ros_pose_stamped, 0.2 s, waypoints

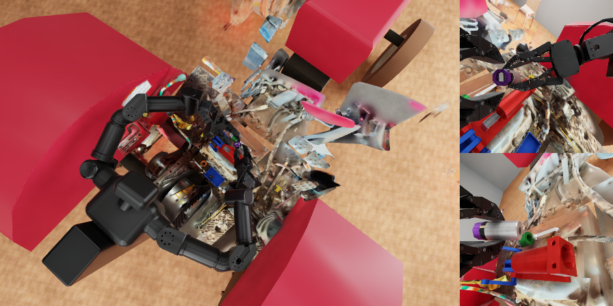R 534 -187 274, 50 56 -66, -86 33 -38, 39. L 539 -139 302, -1 -79 -62, -67 46 -58, 57. Camera 324 -289 1586, 12 10 -99, 66 -76 0
right_pose: {position: {x: 0.5342, y: -0.1870, z: 0.2739}, orientation: {x: -0.578, y: 0.704, z: 0.062, w: 0.408}}
right_gripper: {position: 0.0391}
left_pose: {position: {x: 0.5387, y: -0.1392, z: 0.3023}, orientation: {x: 0.323, y: -0.839, z: 0.406, w: 0.163}}
left_gripper: {position: 0.0566}

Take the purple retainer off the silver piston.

right_pose: {position: {x: 0.5343, y: -0.1870, z: 0.2738}, orientation: {x: -0.578, y: 0.704, z: 0.062, w: 0.408}}
right_gripper: {position: 0.0274}
left_pose: {position: {x: 0.5382, y: -0.1449, z: 0.2984}, orientation: {x: 0.323, y: -0.839, z: 0.406, w: 0.163}}
left_gripper: {position: 0.0574}
